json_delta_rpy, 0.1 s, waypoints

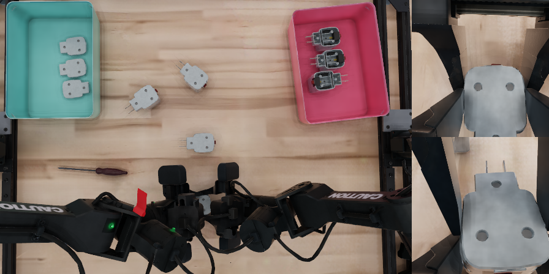R -126 -1 23, -1 82 -57, 100 1 0, 42. L -125 9 52, 3 -64 -77, -100 -6 1, 41. Camera -3 3 700, 4 -2 -100, -1 -100 2

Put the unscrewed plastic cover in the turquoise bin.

{"right": {"position": {"x": -0.3, "y": -0.1, "z": -0.4}, "rotation": {"roll": -0.2, "pitch": 0.0, "yaw": 0.0}, "grip": 0.43}, "left": {"position": {"x": 0.8, "y": 5.0, "z": 28.8}, "rotation": {"roll": 0.1, "pitch": -0.2, "yaw": 0.0}, "grip": 0.43}}
